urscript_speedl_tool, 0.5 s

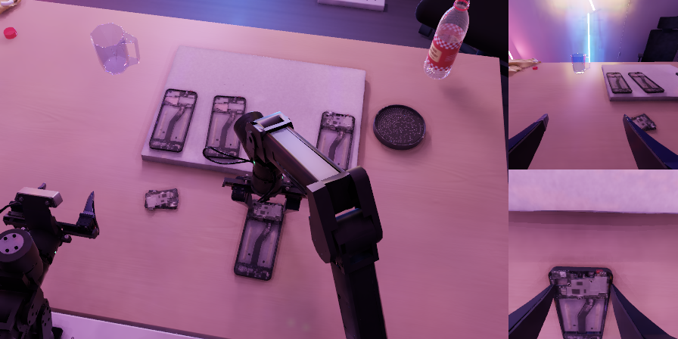R 23 1047 570, -1 100 -3, 98 0 -18, 65. L -351 935 542, 17 12 98, 98 2 -17, 88. Camera 1066, 0 84 54, 100 0 0

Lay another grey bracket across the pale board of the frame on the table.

speedl(in_tool([-0.002, -0.003, -0.002, 0.01, 0.01, 0.00]), a=5) # right
rq_move(0) # right
speedl(in_tool([0.000, 0.000, 0.000, 0.00, 0.00, 0.00]), a=5) # left
rq_move(0) # left
